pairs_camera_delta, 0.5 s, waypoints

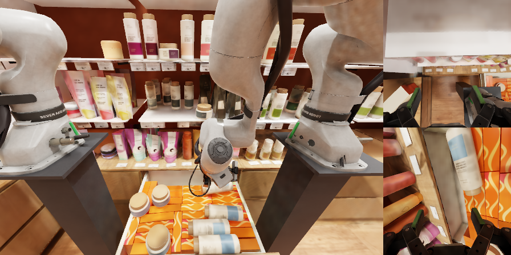R 74 217 666, -1 46 89, -16 88 -45, 87. L -699 -354 432, -1 55 84, 100 -2 3, 91. Camera 851, 1 -89 -46

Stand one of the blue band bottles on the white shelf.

R: position x=+54 y=+68 z=+17 rotation rx=-10.8 ry=-4.6 rz=-17.2 grip=-1 | L: grip=+1
